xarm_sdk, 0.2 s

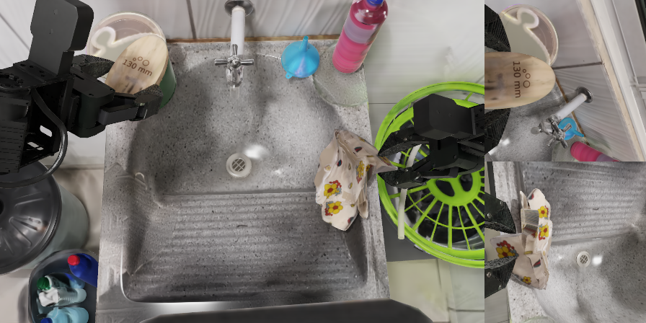R 351 -238 72, 3 48 -88, 99 -10 -2, 31. L 453 159 217, 57 -33 -75, -50 -86 0, 69. Camera 153 11 822, 27 -1 -96, -2 -100 0
right.set_servo_cartesian([350.9, -237.7, 71.5, -178.4, -28.4, 83.4])
right.set_gripper_position(278)
left.set_servo_cartesian([452.8, 159.3, 216.9, -179.8, -41.3, -30.4])
left.set_gripper_position(623)

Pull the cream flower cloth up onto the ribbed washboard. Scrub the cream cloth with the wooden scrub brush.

right.set_servo_cartesian([364.7, -259.7, 68.7, -179.6, -27.8, 85.4])
right.set_gripper_position(0)
left.set_servo_cartesian([480.3, 170.7, 220.9, -179.6, -41.8, -30.0])
left.set_gripper_position(254)
